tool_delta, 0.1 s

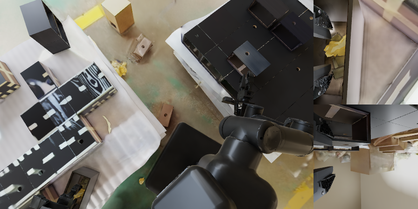R 548 933 366, 16 1 99, 0 -100 1, 41. L -443 981 -328, 0 100 -1, 27 1 96, 50. Camera 1056, 0 98 19, 100 0 0

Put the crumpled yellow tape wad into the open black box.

R500500500500500500501 L500500491500500500501
